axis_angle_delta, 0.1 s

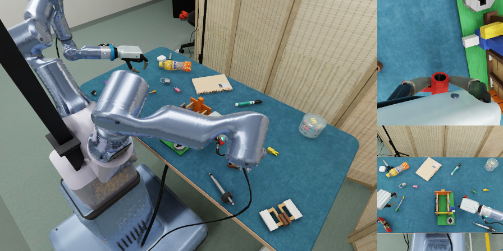R 367 -187 78, 13 6 -99, 25 96 9, 26, tips -6 72 133, -4 121 140, -12 86 85, -30 85 81, -49 91 78. L 382 280 185, 16 -32 -93, 92 -31 26, 19, tips -8 73 133, -6 117 140, 5 86 86, 23 87 81, 41 93 79. Camera -130 -521 780, 49 47 -73, 68 -73 0

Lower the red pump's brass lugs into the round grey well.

right position: -2.6 0.5 1.6; rotation: 0.60 0.56 -0.57 9.8; gripper: 0.0; thumb: 0.0 0.0 0.0; index: 0.0 0.0 0.0; middle: 0.0 0.0 0.0
left position: 0.0 0.0 0.0; gripper: 2.3; thumb: 0.0 0.0 0.0; index: 0.0 0.0 0.0; ring: 0.0 0.0 0.0
